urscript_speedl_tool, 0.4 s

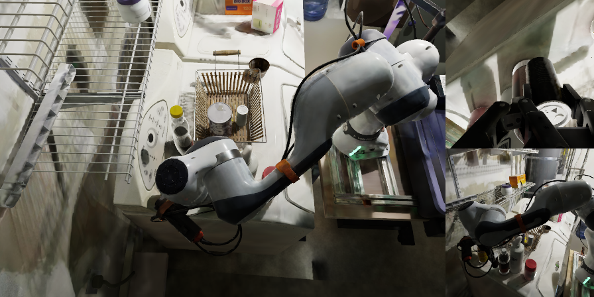R -48 826 249, 15 97 18, -77 0 64, 40. Camera 965, -1 89 45, 100 1 0

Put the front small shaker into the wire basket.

speedl(in_tool([0.001, -0.001, 0.003, 0.00, 0.00, 0.00]), a=5)
rq_move(254)
